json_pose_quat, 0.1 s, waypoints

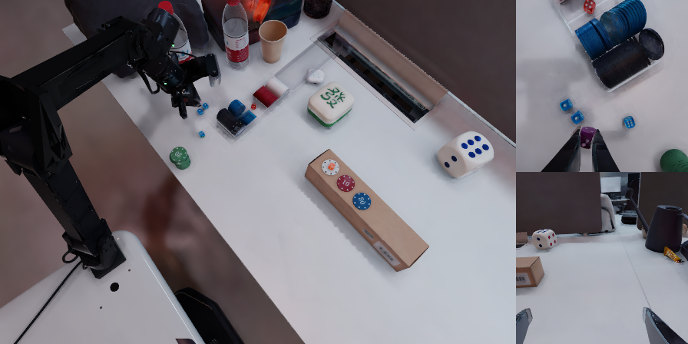R 247 -299 152, 100 3 -5, 3 -100 -3, 88. L 365 465 84, 35 -17 -92, -43 -90 0, 12. Camera 198 6 747, 24 31 -92, 79 -61 0
{"right": {"position": [0.247, -0.299, 0.152], "rotation": [0.021, -0.725, 0.002, -0.688], "gripper": 0.088}, "left": {"position": [0.365, 0.465, 0.084], "rotation": [0.043, 0.956, -0.218, 0.191], "gripper": 0.012}}

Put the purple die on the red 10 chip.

{"left": {"position": [0.397, 0.378, 0.111], "rotation": [0.045, 0.959, -0.209, 0.187], "gripper": 0.000}}
